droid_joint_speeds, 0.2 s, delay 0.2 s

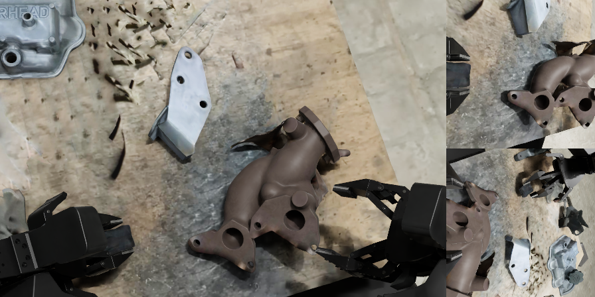R joints 25 -45 32 -141 -4 43 25, 218 -37 146, 26 70 -67, 94 -34 0, 67. L joints 43 36 2 -112 -9 5 -54, 210 217 44, 21 -66 -72, -95 -30 0, 32. Camera 151 180 851, 21 -13 -97, -3 -99 12

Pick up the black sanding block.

[0.00, 0.00, 0.00, 0.00, 0.00, 0.00, 0.00, 0.37, -0.48, 0.15, -0.39, 0.27, -0.10, -0.31, -0.32, 1.00]
